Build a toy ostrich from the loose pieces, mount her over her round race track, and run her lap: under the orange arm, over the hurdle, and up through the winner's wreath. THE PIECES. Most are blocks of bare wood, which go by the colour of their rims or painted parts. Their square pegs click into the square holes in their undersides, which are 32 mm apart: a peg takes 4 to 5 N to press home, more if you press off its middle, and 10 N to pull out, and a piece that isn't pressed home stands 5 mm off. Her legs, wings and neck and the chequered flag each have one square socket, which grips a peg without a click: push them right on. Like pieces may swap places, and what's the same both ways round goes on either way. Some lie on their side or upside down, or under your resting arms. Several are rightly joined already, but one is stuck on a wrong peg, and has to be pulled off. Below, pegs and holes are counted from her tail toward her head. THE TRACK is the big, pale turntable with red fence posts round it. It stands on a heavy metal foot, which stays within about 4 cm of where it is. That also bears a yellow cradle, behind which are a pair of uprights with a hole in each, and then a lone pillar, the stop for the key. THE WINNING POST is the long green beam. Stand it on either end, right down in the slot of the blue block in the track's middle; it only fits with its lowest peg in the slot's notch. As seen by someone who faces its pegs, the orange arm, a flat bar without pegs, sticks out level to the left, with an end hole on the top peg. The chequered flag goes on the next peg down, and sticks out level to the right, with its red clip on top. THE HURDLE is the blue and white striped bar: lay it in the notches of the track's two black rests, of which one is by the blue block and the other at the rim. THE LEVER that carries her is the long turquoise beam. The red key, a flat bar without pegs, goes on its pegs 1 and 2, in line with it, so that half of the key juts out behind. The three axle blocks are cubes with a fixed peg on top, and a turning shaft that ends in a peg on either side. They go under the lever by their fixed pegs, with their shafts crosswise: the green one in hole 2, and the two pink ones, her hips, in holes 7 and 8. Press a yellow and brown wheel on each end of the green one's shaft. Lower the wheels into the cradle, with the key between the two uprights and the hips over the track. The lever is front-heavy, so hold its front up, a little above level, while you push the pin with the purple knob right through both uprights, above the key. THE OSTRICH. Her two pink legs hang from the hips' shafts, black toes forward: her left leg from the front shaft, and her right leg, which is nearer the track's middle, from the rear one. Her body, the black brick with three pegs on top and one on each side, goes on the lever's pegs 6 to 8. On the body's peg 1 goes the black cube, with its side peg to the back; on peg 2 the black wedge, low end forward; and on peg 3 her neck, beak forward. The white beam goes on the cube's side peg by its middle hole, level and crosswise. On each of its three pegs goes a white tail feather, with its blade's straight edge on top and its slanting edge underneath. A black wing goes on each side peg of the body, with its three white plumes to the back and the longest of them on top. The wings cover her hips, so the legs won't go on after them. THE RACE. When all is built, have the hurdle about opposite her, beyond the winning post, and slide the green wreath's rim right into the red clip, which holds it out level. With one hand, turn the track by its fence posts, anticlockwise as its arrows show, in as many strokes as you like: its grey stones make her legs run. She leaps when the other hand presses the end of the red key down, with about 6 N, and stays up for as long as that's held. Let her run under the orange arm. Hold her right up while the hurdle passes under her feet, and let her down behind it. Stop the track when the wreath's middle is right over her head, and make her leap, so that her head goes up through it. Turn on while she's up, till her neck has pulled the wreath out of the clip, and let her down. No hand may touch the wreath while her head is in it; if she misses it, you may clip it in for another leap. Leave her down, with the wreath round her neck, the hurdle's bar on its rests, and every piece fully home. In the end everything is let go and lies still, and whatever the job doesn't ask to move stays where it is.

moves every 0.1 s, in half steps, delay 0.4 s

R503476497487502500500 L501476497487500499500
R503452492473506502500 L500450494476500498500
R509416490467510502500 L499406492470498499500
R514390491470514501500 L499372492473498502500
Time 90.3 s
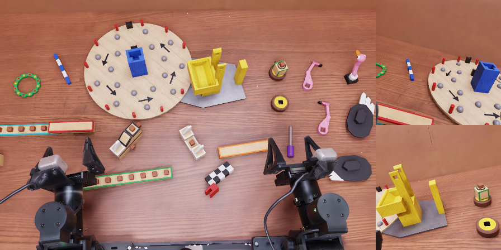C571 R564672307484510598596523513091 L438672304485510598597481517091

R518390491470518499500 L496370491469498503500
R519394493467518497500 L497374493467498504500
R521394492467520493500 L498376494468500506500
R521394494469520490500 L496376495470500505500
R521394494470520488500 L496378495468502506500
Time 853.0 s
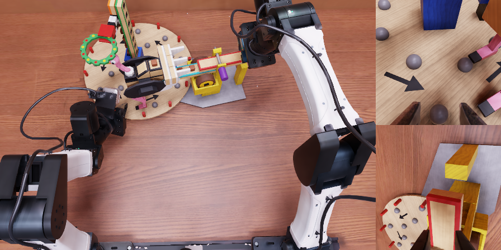C571 R539672363482593530522534409017 L458708344527557578596493473030

L443522490492474518500
L443522490492474518500
L443522490492474518500
L443522490492474518500
L432488489504472516500
L423452488514472514500
L404448506511472517500
L388468521501474519500
L382490538491476521500
L403492532495478521500
L403508539491482522500
L397534539481486522500
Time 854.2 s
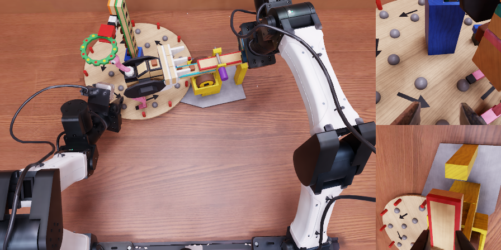C571 R539672363482593530522534409017 L454699345527551582596493473030

L387538547481484522500
L392528554487486522500
L400526559487490522500
L402528558487490522500
L408530562489490521500
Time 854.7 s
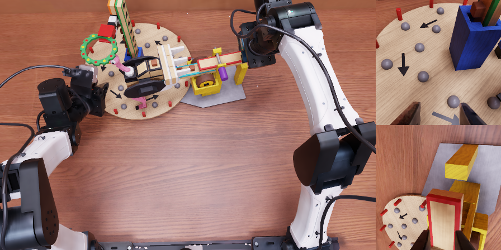C571 R539672363482593530522534409017 L444695356529554579595493470030

L412532567489488521500
L417538563489488521500
L427540566489488521500
L434544568489488521500
L440546568489488521500
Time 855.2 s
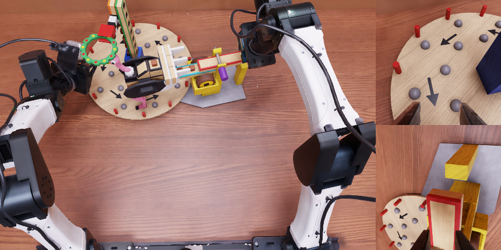C571 R539672363482593530522534409017 L437693371534556576593493463030

L448550560487486522500
L457554550487486522500
L463554544487484522500
L461556534487484522500
L451554518487480522500
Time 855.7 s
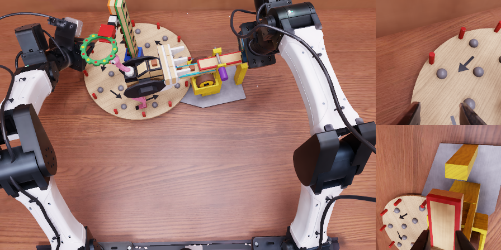C571 R539672363482593530522534409017 L435694387538556573591493458030

L447556512485480523500
L449558511483478523500
L449560513485478523500
L450562510484478525500
L445564508484478525500
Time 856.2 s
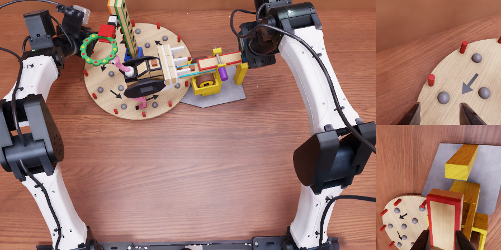C571 R539672363482593530522534409017 L439695395541557571589493455030

L441566501484476525500
L438566494483476523500
L435564492483476523500
L435562492483476523500
L435562492484476525500
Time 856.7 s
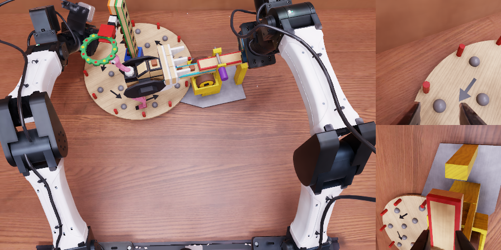C571 R539672363482593530522534409017 L441696397542558570588492453030

L436560494486476525500
L434558495486476525500
L434558495486476525500
L436558494486476525500
L434558495486476525500
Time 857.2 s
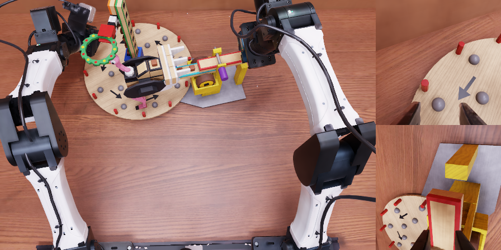C571 R539672363482593530522534409017 L441697396542559569588492453030

L434558495486476525500
L434558495486476525500
L434558495486476525500
L436558494486476525500
L437552496488476524500
L444540498491478521500
L448532498493480520500
L450532498492480518500
L450530498492480518500
L450530498492480518500
L452530497492482518500
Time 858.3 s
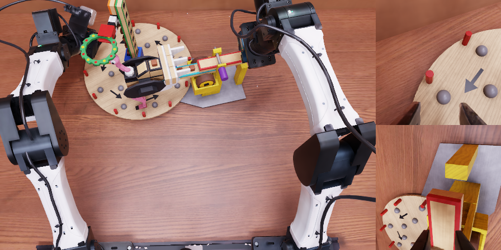C571 R539672363482593530522534409017 L440700396539562568589493455030

L452530497492482518500
L452530497492482518500
L450530498493480515500
L451528499493480515500
L452530499491480516500
L452530499491480516500
L452528499493480515500
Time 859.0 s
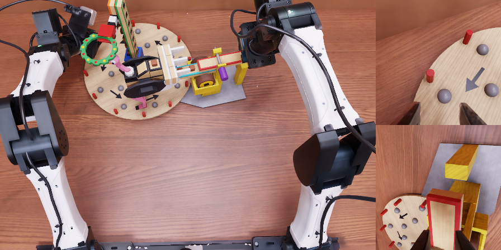C571 R539672363482593530522534409017 L440701396539562568589494455030

L500500500500500500500
hold
L492502501
L480506503498492507500
L474510505497488510500
L472510506498488511500
L471510507498486511500
L471512507498486511500
L454510496496478518500
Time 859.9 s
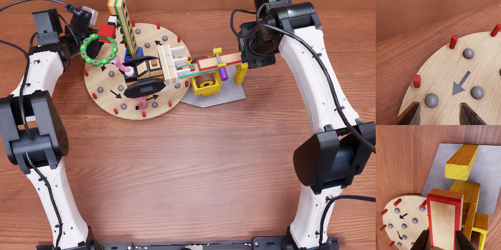C571 R539672363482593530522534409017 L443699395546559566586489450030

L437506487497468525500
L423514482494462530500
L415512479492460531500
L413498486497460531500
L424488490499466526500
L429492493498470522500
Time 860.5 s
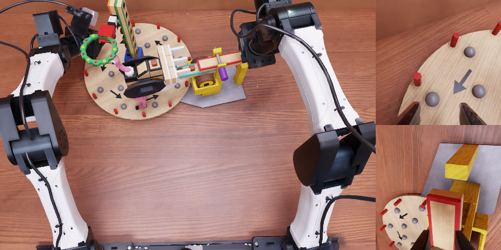C571 R539672363482593530522534409017 L441703393541562567588491453030

L430496494497472520500
L430500494494474519500
L430504494494474519500
L430506496494476519500
L434506499494476519500
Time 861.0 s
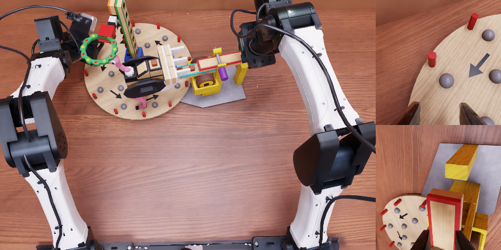C571 R539672363482593530522534409017 L438704393534564568591496458030

L440508499494478519500
L445506501496480518500
L445506501496480518500
L447506501496480518500
L445506501496480518500
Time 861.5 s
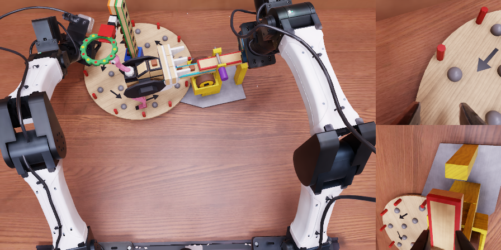C571 R539672363482593530522534409017 L436705392532566568592496460030

L447506501496480518500
L447506501496480518500
L447506501496480518500
L447506501496480517500
L447506501496480517500
L449504502497482516500
L452504503497482516500
L454504502497484516500
L454504502497484516500
L456506502497484516500
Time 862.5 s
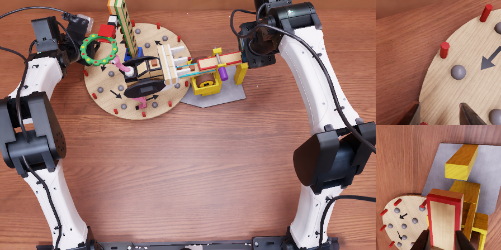C571 R539672363482593531522534409017 L435705392531567568592497462030

L456506502497484514500
L455506500497484514500
L455508500497484514500
L455508500497484514500
L455508500497484514500
L458508501497484514500
L458508501497484514500
L458508501497484514500
L500500500500500500500
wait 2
L490502502
L485504501498494505500
L485504501498494505500
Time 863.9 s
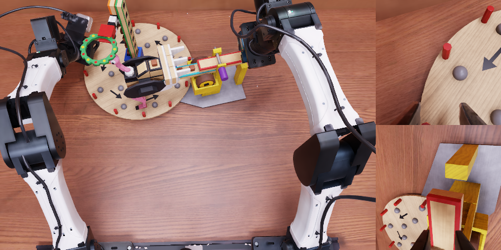C571 R539672363482593531522534409017 L436704392532566568592496460030

L487504500500494504500
L487506500500494504500
L487506500498494505500
L483508500498492507500
L477510500497490510500
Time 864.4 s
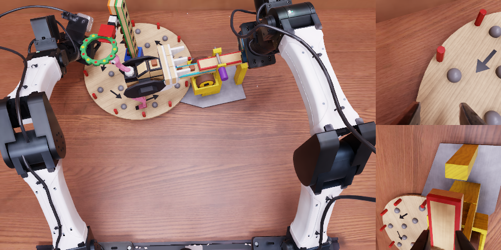C571 R539672363482593531522534409017 L436704392533566568591495460030

L470512499498488511500
L466512500496486512500
L461516498497486514500
L461514498497486514500
L463514499496488512500
L470512499496488512500
L471512498497490510500
L474512499497490510500
L474512499497490510500
L473512497497490510500
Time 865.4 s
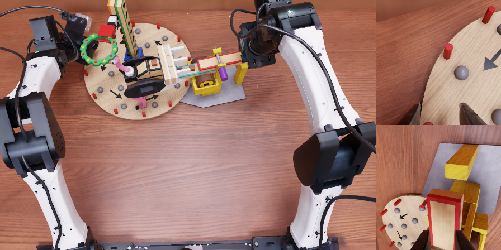C571 R539672363482593531522534409017 L434704392530567568592497462030

L473512497497490510500
L476512498497490510500
L474512499497490510500
L474512499497490510500
L475512497497490510500
L476512498497490510500
L476512498497490510500
L469518497495490510500
L463526497492490512500
L463534497490490512500
L464538501490490512500
L470538499490492512500
L472536500490492512500
L474532499490492512500
L474532499490492514500
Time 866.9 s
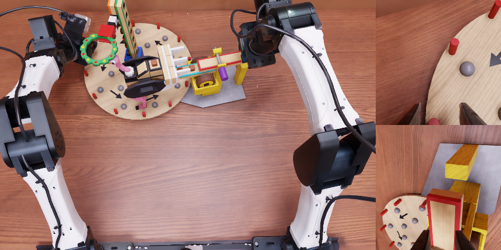C571 R539672363482593531522534409017 L432707392529569566593497463030

L476528498492492514500
L477524500494492513500
L478520500495492510500
L478516500495492510500
L480516499495492510500
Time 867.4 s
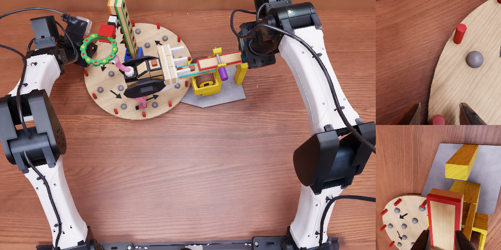C571 R539672363482593531522534409017 L432710392528572563593497463030

L478516500495492510500
L478518498495492510500
L480518497495492510500
L480518497495492510500
L480518497495492510500
L480518497495492508500
L480518497495492508500
L480518497495492508500
L482518498495492510500
L482522498495492510495
L486524497497494508495
L489516498496494506495
L489508498498494505495
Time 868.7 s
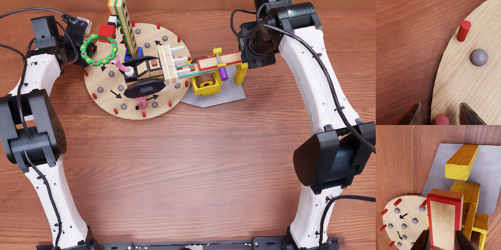C571 R539672363482593531522534409017 L431711392526573563593498463030

L489506498498494507495
L489506498498494505495
L487506499498494505495
L487506499498494505495
L487506499498494507495
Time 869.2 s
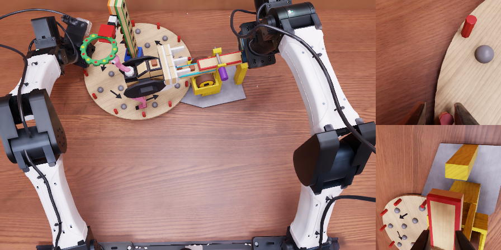C571 R539672363482593531522534409017 L430712392525574563593499464021

L487506499498494507495
L487506499498494507495
L485506499498494507495
L482506498498494507495
L482506498498494507495
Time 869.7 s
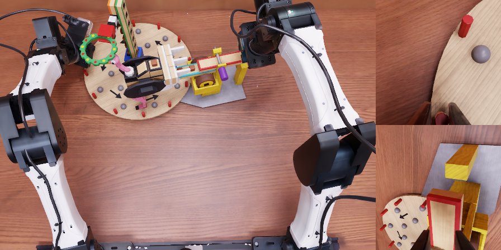C571 R539672363482593531522534409017 L432712392526574562593498463011

L482506498498494507495
L482506498498494507508
L482506498498492507500
L482506498498494507500
L485506499498494505500
